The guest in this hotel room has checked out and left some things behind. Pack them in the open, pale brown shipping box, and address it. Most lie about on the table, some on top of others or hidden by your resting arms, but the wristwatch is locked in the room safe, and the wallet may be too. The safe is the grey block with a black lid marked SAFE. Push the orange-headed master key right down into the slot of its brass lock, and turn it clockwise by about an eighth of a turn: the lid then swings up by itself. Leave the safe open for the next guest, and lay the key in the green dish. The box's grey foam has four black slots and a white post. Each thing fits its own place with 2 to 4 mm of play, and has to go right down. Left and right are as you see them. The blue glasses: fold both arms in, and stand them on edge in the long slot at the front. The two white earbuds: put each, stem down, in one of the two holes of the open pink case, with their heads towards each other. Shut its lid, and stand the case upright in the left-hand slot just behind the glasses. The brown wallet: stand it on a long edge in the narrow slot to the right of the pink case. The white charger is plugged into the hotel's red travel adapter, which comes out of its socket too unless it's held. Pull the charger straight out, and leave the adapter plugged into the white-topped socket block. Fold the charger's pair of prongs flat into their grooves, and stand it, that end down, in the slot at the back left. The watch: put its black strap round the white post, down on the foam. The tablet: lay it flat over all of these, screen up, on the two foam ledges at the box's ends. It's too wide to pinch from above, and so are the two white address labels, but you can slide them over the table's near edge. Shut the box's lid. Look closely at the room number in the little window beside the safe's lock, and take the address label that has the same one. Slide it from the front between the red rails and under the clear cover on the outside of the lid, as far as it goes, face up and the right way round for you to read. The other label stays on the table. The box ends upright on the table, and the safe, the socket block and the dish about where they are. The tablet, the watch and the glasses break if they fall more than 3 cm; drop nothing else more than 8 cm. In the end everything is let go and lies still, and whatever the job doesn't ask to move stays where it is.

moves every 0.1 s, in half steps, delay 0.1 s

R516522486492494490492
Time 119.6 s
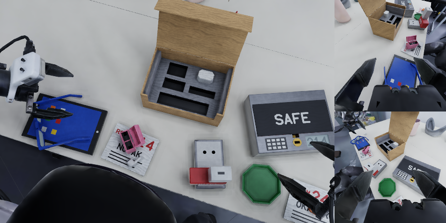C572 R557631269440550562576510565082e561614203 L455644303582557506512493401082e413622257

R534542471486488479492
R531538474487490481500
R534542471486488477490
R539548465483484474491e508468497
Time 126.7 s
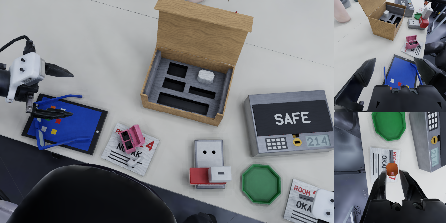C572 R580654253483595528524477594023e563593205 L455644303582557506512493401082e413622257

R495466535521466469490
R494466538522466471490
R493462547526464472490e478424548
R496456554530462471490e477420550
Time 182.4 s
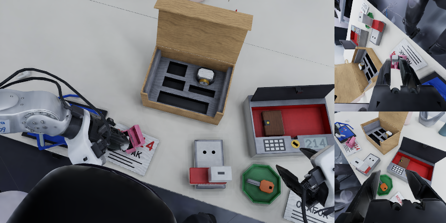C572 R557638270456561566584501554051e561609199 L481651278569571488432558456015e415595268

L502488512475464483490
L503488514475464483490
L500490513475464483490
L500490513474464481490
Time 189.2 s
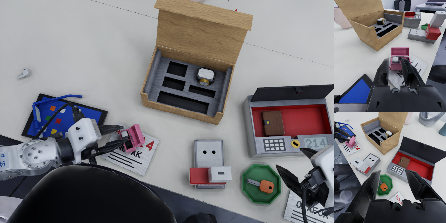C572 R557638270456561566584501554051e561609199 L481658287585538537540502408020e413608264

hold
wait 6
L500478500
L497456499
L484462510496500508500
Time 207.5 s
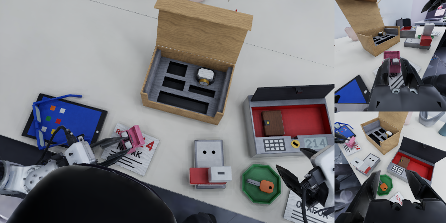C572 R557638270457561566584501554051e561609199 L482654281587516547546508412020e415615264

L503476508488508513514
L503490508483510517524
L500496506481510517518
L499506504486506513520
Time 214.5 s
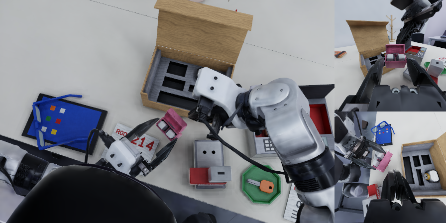C572 R514636290428569510530517594000e558608245 L504637284573500568568501427046e426627269

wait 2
R494504500500498500500
R487510500
R485516501
R488518502
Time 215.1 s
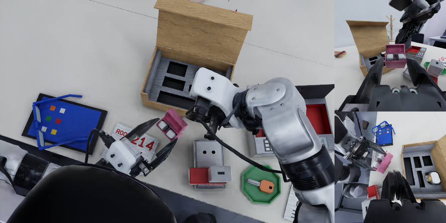C572 R512637290428569510529516594000e557609245 L504637284573500568568501427046e426627269

R490504497
R492488494
R492478490
R490472489
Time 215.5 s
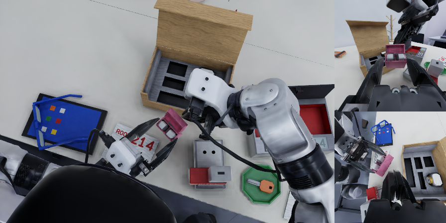C572 R511637290429570510529516594000e557609246 L504637284573500568568501427046e426627269

R487474486
R484474484
R483480483
R481484481
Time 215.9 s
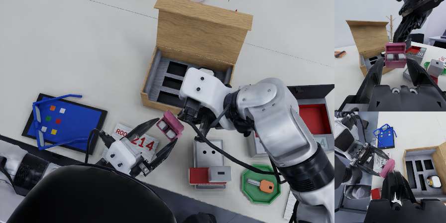C572 R508633288429570510529516594000e557608247 L504637284573500568568501427046e426627269

R479492478
R478498478
R483500483
R488508485
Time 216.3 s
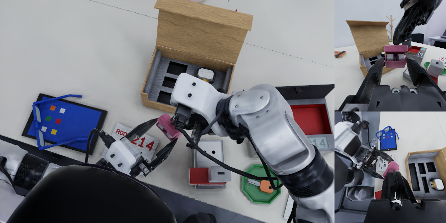C572 R505632285429570511529515595000e556608247 L504637284573500568568501427046e426627269

R489510487
R489512487
R492514488
R492516490
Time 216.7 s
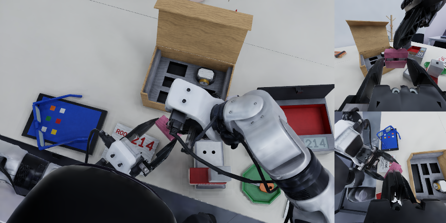C572 R503633284429570510529515595000e556610247 L504637284573500568568501427046e426627269

R495518491
R498512494
R500510494
R501508496
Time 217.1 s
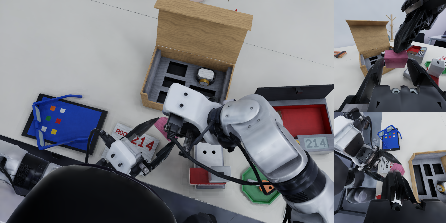C572 R502634283428569510528515595000e556611246 L504638285573500568568501427046e426627269

R501508496
R501508496
R501508496
R501508496
R501506497
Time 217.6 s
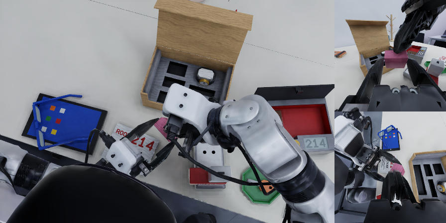C572 R502635283428569510528515595000e556611246 L504638284573501568568501427046e426627269

R501504497 L500496500
R501504497 L500496500
R501504497 L500496500
L500496500
L500496500
L500496500
R496484495 L500496500
R492468490 L500496500
R504444488
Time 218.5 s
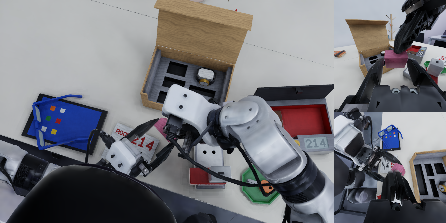C572 R502634282429570509529517594000e556610246 L504637284573499568568499427046e426627269

R517428488 L499506503
R531446491506502504500 L498514501499500509490
R537474491508510504500 L498516501499500509490
R552496490512518504500 L501510521493490509490
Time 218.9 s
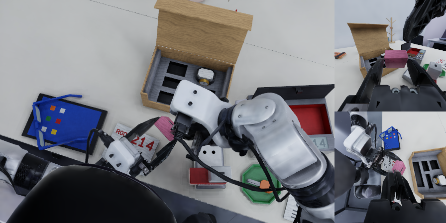C572 R507627280430571511533518593000e558606244 L504636284573498568568500427046e426627269

R562500491516522503500e538496419 L503500539486480509490
R560496496518520502500e532490421 L505494545486478509490
R556494497518518502500 L503496545486478509490
R558496497518520504500 L504500547486476509490
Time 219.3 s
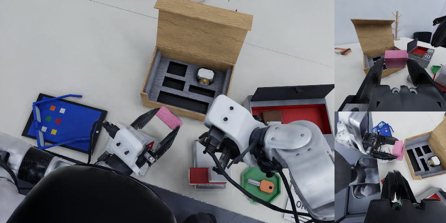C572 R518631277433570523546516587000e564607231 L504636290566506575575500434046e428627272

R566496496520524502500 L504500547486476509490
R568492500523524500500 L504504549486476509490
R571490503525524498500 L501510552486474509490
R572490505524524496500 L501512552486474509490
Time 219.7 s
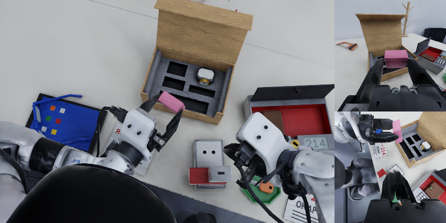C572 R531635272437568537561514578000e565607215 L506636299553517583584498446046e434627275

R579488507523526494500 L501518552486474509490
R582490503521526495500 L502520554486474509490e532518501
R582492503521526495500 L502522554488474508490e533520497
R575492503521524495500 L499520551490476508490
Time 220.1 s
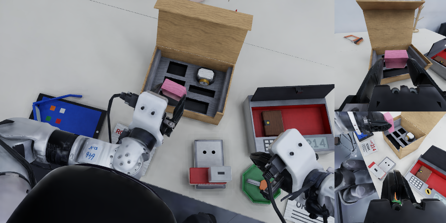C572 R544638271445565552574509566000e563608205 L507640307540527588591498459046e440629277

R569492504519520493500 L497520546492478507490
R560492502514518493500 L499516539492482507490
R549492502513514494500 L499512534493484505490
R540494501511512496500 L499508528495488504490
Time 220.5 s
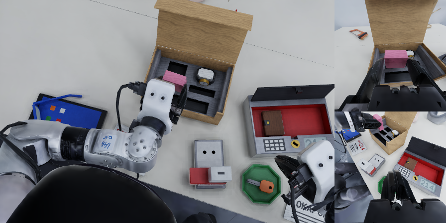C572 R553639270453563562582505557000e561611201 L507644313530532590595500468046e444631277

R527492503509506497500 L500502519498492501490e513510494
R514488504507502495500 L501504515e509514488
R506488504505498496500 L500506513502496499490
R504488505505498496500 L498508513
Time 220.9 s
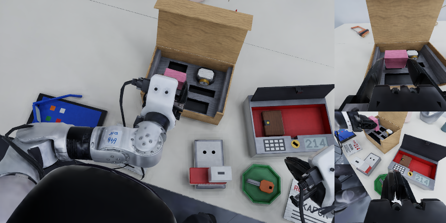C572 R557640270456562565585504553000e560612199 L507646315526535590596501472046e446632276

R503488503505498496500 L500510511500496500490
R503488503505498496500 L501510508
R503490503505498496500 L501512508
R501496502 L500506506
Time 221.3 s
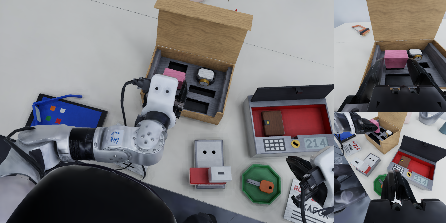C572 R557639270457561566585502553000e560612199 L507648317524536590596502473046e446634275

L501502504e505510490
L503498503e506508492
L500494506
L500492506
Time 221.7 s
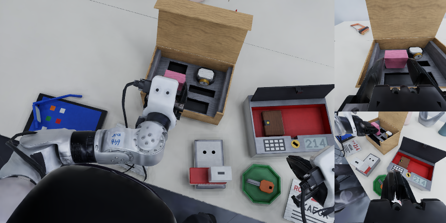C572 R557638270457561567584501554000e560612199 L507650317525536590596501473046e446635274

L499494504
L499494504
L501496504
hold
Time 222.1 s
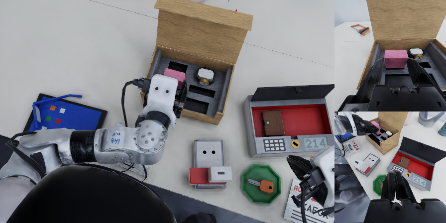C572 R557638270457561567584501554000e560612199 L507649317524536590596501474046e446635274

hold
hold
hold
L499504498502498499490
L497510497
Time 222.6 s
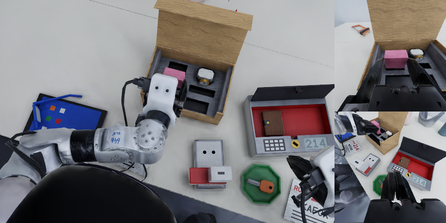C572 R557638270457561567584501554000e560612199 L507649317524535591597501474046e447635274

L494512496
L496514495
L499512496
L497514497
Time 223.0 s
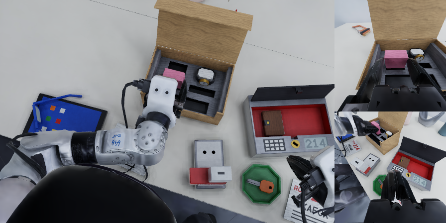C572 R557638270457561567584501554000e560612199 L507650317523534591597501475046e447636273

L499516496e501512485
L499518496e503514484
L499518498
L498520501
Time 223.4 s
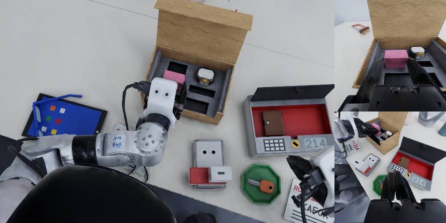C572 R557638270457561567584501554000e560612199 L507652317524534591597501475046e447637271

L499520498
L499520498
L501524497
L501524496
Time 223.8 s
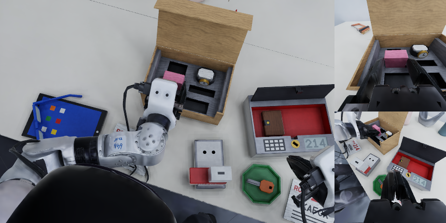C572 R557638270457561567584501554000e560612199 L507654318523534591597501475046e447638270

L499518496
L499510496
L499508496
L499506496
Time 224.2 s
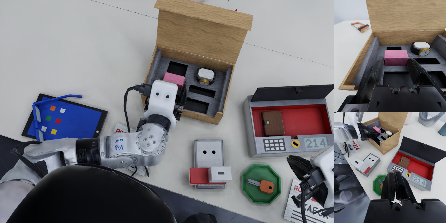C572 R557638270457561567584501554000e560612199 L507656318523534591597501475046e447638270

L499506496
L499506496
L501506496
L501504496
L499504498
L499504498
L499504498
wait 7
L499502498500498500514
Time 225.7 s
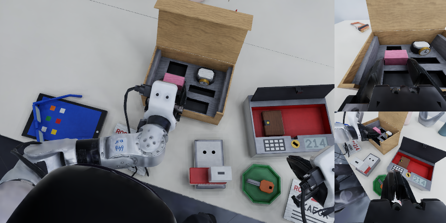C572 R557638270457561567584501554000e560612199 L507656318523534591597501475046e447638269

L499502498500498500507
L499502498500498500505
hold
hold
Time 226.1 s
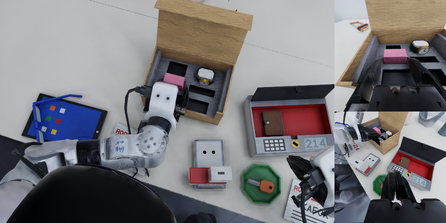C572 R557638270457561566584501554000e560612199 L507656317523534591597501475053e447638269

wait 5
R494500500502488489514 L498470501
R489500498505476479506 L498444501
R482504496507468472500 L505444485501512497500
R480506496508466470500 L512460473504522494500
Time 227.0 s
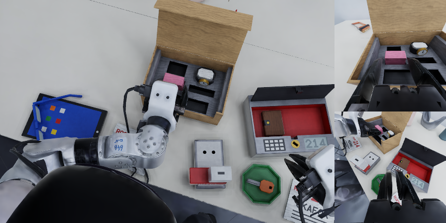C572 R556638270456563564578492562003e561611199 L507652316523535591597502474052e446637270

R480504496508466470505 L516478450504532494490
R480504496508466470506 L521484438504540494490
R480504496507466470506 L524482430506546494487
R480504496508466468500 L526480428506546494492e461494486
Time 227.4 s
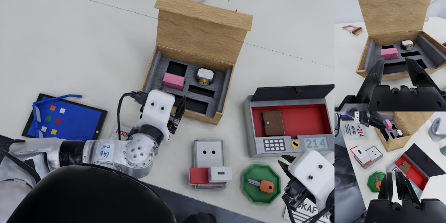C572 R554638270456568559564477574006e561610199 L508651308539535585591502458042e441636270

R480504496508466468505 L526480423506546492489e466494487
R480504496508466470500 L524480424506548492492
R481506494507466470505 L523480426506548494489
R481506494507466470500 L522480424504548492492
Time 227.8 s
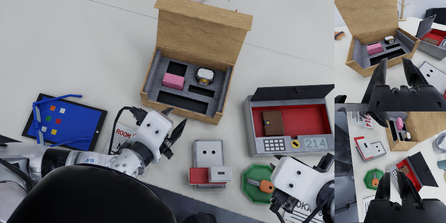C572 R551639269458573554542463583012e561608200 L511650295561533572576501435029e434635268

R480504496508466470506 L522482423504546492489
R480504496508466470500 L521484421504546492492
R480504496508466470505 L521484421504548492489
R480502498508466470500 L519484419504548492493
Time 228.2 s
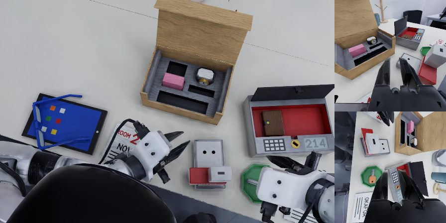C572 R548639269462578549517454587019e562607200 L513649282579530554556501417015e430632268

R480502498508466470505 L517484420504546492494
R482502498509466471500 L519482419504546492500
R482504498509466471505 L525496438504538494493
R480504498509466471500 L531510455502530495500
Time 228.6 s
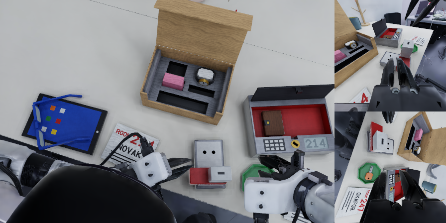C572 R545639269467582546491449585024e562605201 L516649268591528531532501405002e428631268

R480504498508466470505 L522512478503516497500
R480504498508466470500 L509504490501508497500
R482504498508466470505 L503494497
R482504498509468471500 L503490497
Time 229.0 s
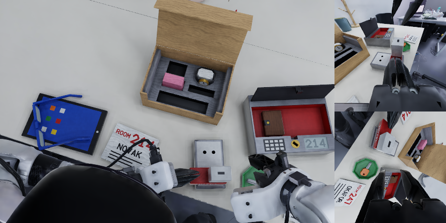C572 R542639269474586544461449577031e563603203 L519651265593528523524501403000e430632269

R482504498507468472505 L504490499
R480504498507468472500 L504490499
R482504496507466470505 L501492497
R481506494507468472500 L501494497
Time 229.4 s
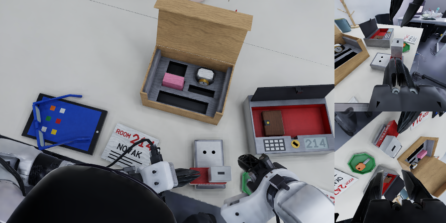C572 R539639269481588544440454566036e564600205 L519651264594527522523502403000e431632269

R482506496507468472506
R482506498509468471500
R482506496507468470505
R481508494507468470500
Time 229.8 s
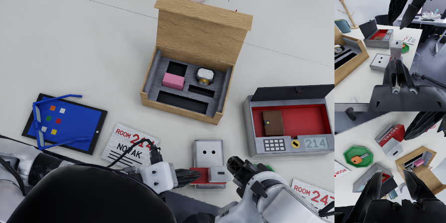C572 R536639268488588546421463549042e564598207 L519650264594526522523501403000e431632269

R481508494505468471500
R484512491505468471500
R485512493505468471505
R484512491503468472505
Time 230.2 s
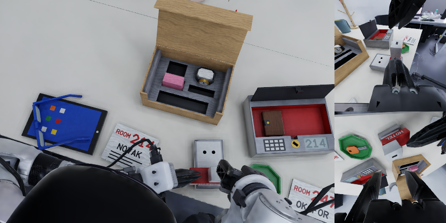C572 R533639268496587550406480528046e565598211 L519650264594526522522501403000e431632269

R481510494505468471506
R482512491503468472500e502538529
R487516492501476478500
R494520494499486485500
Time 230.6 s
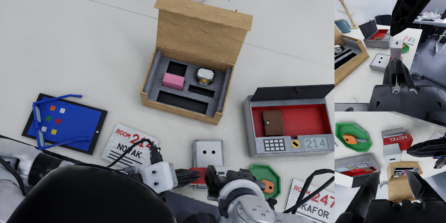C572 R529639268499585553401493511052e566602215 L519650264594526522522501403000e431632269

R496522495500492489500
R492520496502490493500
R490520497502490493500
R492514496501492496500
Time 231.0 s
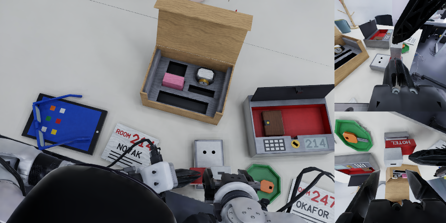C572 R529642268503584554400500505052e565607216 L519650264594526522522501403000e431632269

R490508495499494498500
R494504496
R492504494
R492502494
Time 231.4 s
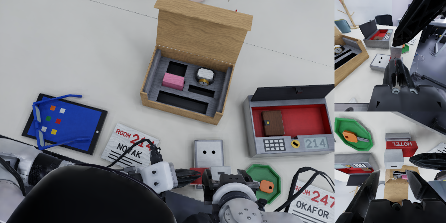C572 R529643268503584554400502504052e565608217 L519650264594526522522501403000e431632269

R492502494
R492502496
R492502496
R494502496
R495500498
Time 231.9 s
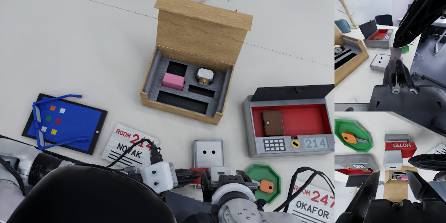C572 R529644267503584553400501503052e565608217 L519650264594526522523501403000e431632269

R496498499
R496498499
R496498499
R496498499
R496498499
R497498497
R497498497
R497498497
hold
R497510499500496500500 L499508503
R496518499502494499500 L499514503
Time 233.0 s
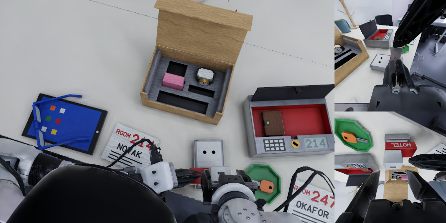C572 R529644268503584554400501503052e565609217 L519650264594526522522501403000e430632269

R498522501 L499518503502500499500
R501522502 L498516501
R501516504 L499512498
R503512503 L501512496
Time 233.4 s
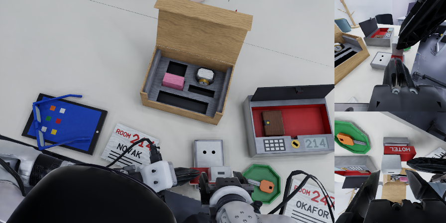C572 R528647267501584555400501500052e564611215 L519653265594526522523502403000e430632268

R505510502 L502514495
R508508504 L502518495
R507508502 L501514496
R507508502e496512495 L501510496
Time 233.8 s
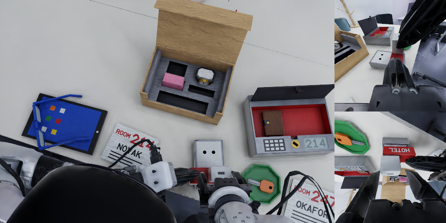C572 R527647267501583555400502499052e564612215 L519654265594525522523502403000e431633268

R508506504e496512495 L499510496
R511504507500502500460 L498510494
R512504504497504499460 L498510494
R508506504496504501460 L498510494
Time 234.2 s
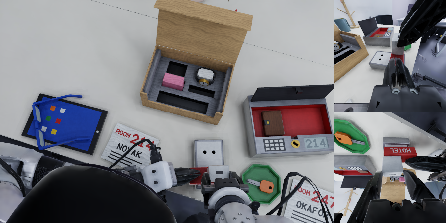C572 R527647267501583556400502498040e564613215 L519654265594524522523502403000e431633267

R508506504498504501460 L498510494
R505506502498504501460 L498510494
R505506502 L498510494
R504506501 L497508497
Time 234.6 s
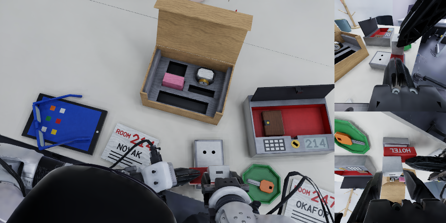C572 R527647267501583555400502498040e564613215 L519654265594524523523502403000e431633267

R504506501 L499506496
R504506501 L499506496
R504506501 L499506498
R504506501 L499504498
R504506501 L499504498
R504506501 L499504498
R504506501 L499504498
R504506501 L499504498
R504506501 L499504498
R504506501 L499504498
R504506501 L499504498
R504496501 L499504498
R504486501 L499504498
R505478502 L499504498
R505472502 L498504501
